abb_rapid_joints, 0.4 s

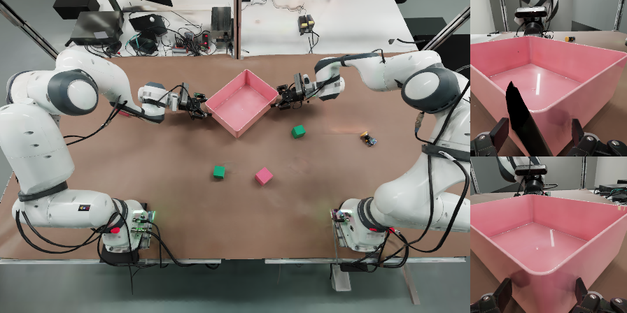R joints -14 53 31 -101 71 130 -142, 604 -170 68, 0 95 -33, 100 0 0, 74. L joints -3 43 -15 -110 -88 122 151, 547 153 72, 0 -95 -33, -100 0 -1, 75. Camera -52 21 935, 35 1 -94, 0 -100 -1
T_ROB_R: MoveAbsJ [-13.9,52.5,30.7,-100.8,70.5,130.3,-142.3], vmax, fine, tool0;
T_ROB_R: g_MoveTo 73.7;
T_ROB_L: MoveAbsJ [-3.1,43.0,-14.8,-109.6,-88.0,122.2,151.5], vmax, fine, tool0;
T_ROB_L: g_MoveTo 75.0;

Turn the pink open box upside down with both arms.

T_ROB_R: MoveAbsJ [-13.4,51.2,32.5,-102.4,72.2,130.6,-141.5], vmax, fine, tool0;
T_ROB_R: g_MoveTo 35.3;
T_ROB_L: MoveAbsJ [-4.1,42.8,-16.2,-108.7,-88.5,121.6,149.9], vmax, fine, tool0;
T_ROB_L: g_MoveTo 35.7;
